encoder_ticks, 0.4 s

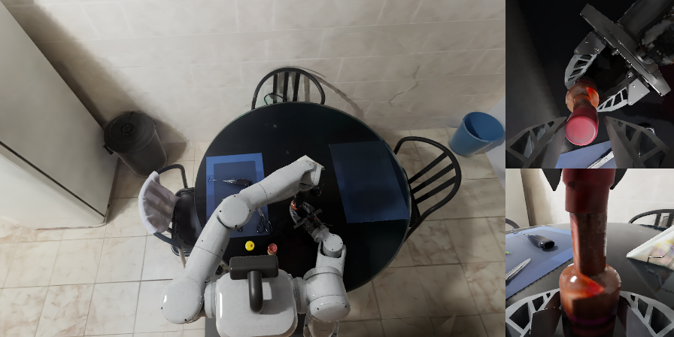R joints -110 -87 111 -101 1 -1 48, 417 -208 57, 85 49 -21, 50 -87 1, 46. L joints -4 -116 18 -38 -25 45 -77, 413 -204 155, 0 0 -100, -96 29 0, 32. Camera -80 -9 1356, 48 0 -88, -5 -100 -2
798,1053,3315,900,2057,2033,2595,46,2006,729,2251,1613,1767,2558,1176,32

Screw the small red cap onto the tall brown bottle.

798,1053,3315,900,2057,2033,2595,33,1999,731,2266,1610,1798,2347,1152,13
